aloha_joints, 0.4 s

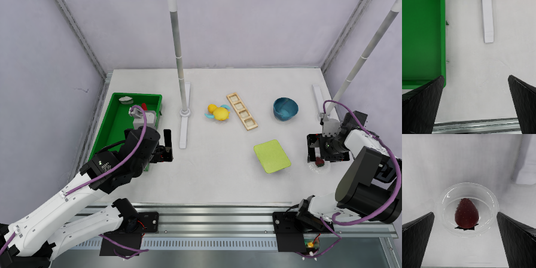R joints -29 84 45 -35 -9 -27, 231 -418 35, 31 0 -95, 0 -100 0, 85. L joints -46 47 48 -45 -31 -29, 211 190 201, 80 -10 -60, -8 -99 6, 85. Camera -118 20 847, 50 3 -87, 0 -100 -4
[-0.811, 0.827, 0.844, -0.781, -0.538, -0.513, 1.00, -0.499, 1.460, 0.780, -0.607, -0.162, -0.478, 0.99]

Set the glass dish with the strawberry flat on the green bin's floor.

[-0.811, 0.827, 0.844, -0.781, -0.538, -0.513, 1.00, -0.501, 1.468, 0.785, -0.609, -0.153, -0.479, 0.32]
